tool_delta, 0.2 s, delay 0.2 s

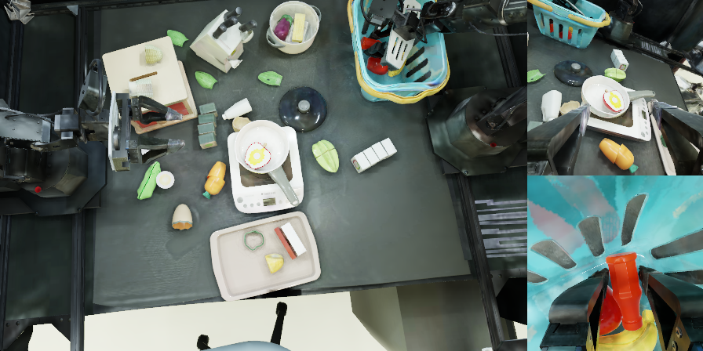R 247 753 477, -47 84 28, 33 -13 93, 29. L -160 596 210, 97 21 11, 19 -38 -91, 60. Camera 783, -1 98 21, 100 1 0

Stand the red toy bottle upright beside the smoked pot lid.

R538512449502496490471 L500500500500500500500
